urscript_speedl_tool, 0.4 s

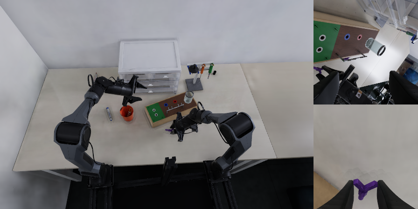R 102 955 379, -44 90 3, -1 2 -100, 27. L -70 758 502, 75 61 24, 39 -71 59, 60. Camera 990, 1 87 50, 100 -1 0

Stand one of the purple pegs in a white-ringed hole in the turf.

speedl(in_tool([0.001, 0.000, 0.000, 0.00, 0.00, 0.00]), a=5) # right
rq_move(197) # right
speedl(in_tool([0.000, 0.000, 0.000, 0.00, 0.00, 0.00]), a=5) # left
rq_move(100) # left
